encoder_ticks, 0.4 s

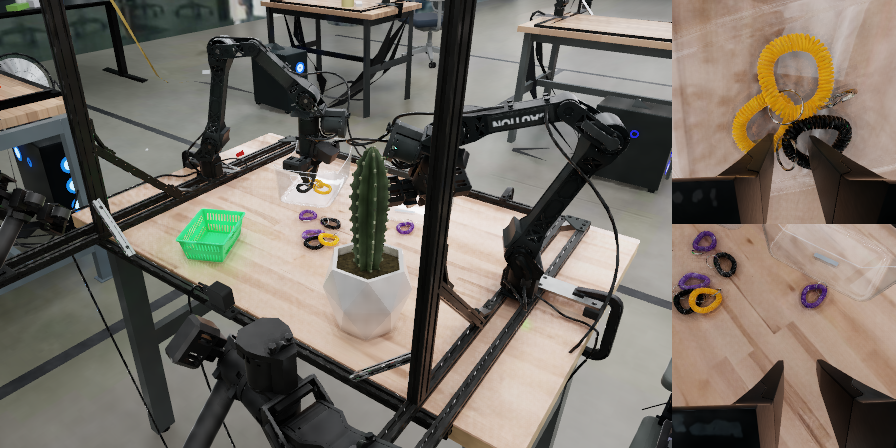R joints 26 67 52 -58 30 57, -22 -220 155, 35 45 -82, 80 -60 1, 24. L joints 30 102 59 -48 0 22, 143 212 28, 0 1 -100, -99 -12 0, 23. Camera -941 -711 695, 69 53 -50, 61 -80 0
2342,2814,2636,1389,2389,2694,24,2394,3207,2721,1499,2045,2301,23

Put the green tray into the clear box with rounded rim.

2342,2814,2636,1389,2389,2694,24,2378,3128,2862,1286,2058,2308,24
